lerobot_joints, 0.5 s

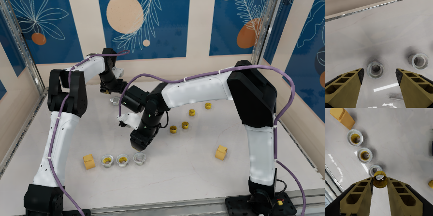R joints 57 107 79 -42 -2 -1, 223 50 84, 14 29 -95, 86 -51 -3, 26. L joints -14 145 133 -53 2 1, 570 159 63, 40 -13 -91, -26 -96 2, 68. Camera -297 19 676, 77 -7 -64, -9 -100 0
{"right_j1.pos": 57.1, "right_j2.pos": 107.3, "right_j3.pos": 78.6, "right_j4.pos": -42.5, "right_j5.pos": -2.2, "right_j6.pos": -1.5, "right_grip.pos": 28, "left_j1.pos": -13.7, "left_j2.pos": 145.1, "left_j3.pos": 132.8, "left_j4.pos": -52.8, "left_j5.pos": 2.2, "left_j6.pos": 1.5, "left_grip.pos": 73}

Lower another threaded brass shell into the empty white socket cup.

{"right_j1.pos": 59.9, "right_j2.pos": 108.1, "right_j3.pos": 76.6, "right_j4.pos": -39.0, "right_j5.pos": 0.3, "right_j6.pos": 0.4, "right_grip.pos": 24, "left_j1.pos": -13.2, "left_j2.pos": 146.0, "left_j3.pos": 132.7, "left_j4.pos": -52.8, "left_j5.pos": 0.8, "left_j6.pos": 1.3, "left_grip.pos": 73}
